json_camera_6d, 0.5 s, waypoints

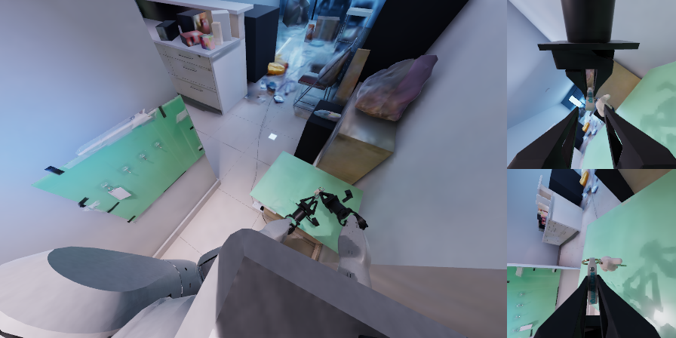R 379 139 785, -27 -47 84, 55 65 53, 14. L 338 174 789, 74 -67 6, 55 65 53, 40. Base. Head 25 57. Camera 933, 0 -54 -84
{"right": {"position": [0.379, 0.139, 0.785], "rotation": [0.795, -0.601, -0.082, 0.545, 0.649, 0.530], "gripper": 0.014}, "left": {"position": [0.338, 0.174, 0.789], "rotation": [0.396, 0.356, -0.846, 0.547, 0.649, 0.529], "gripper": 0.040}, "base": [0.000, 0.000, 0.000], "head": [0.439, 1.001]}

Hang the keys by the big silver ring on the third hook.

{"right": {"position": [0.379, 0.139, 0.785], "rotation": [0.795, -0.601, -0.082, 0.546, 0.649, 0.530], "gripper": 0.000}, "left": {"position": [0.351, 0.165, 0.788], "rotation": [0.393, 0.358, -0.847, 0.550, 0.647, 0.528], "gripper": 0.040}, "base": [0.000, 0.000, 0.000], "head": [0.439, 1.001]}
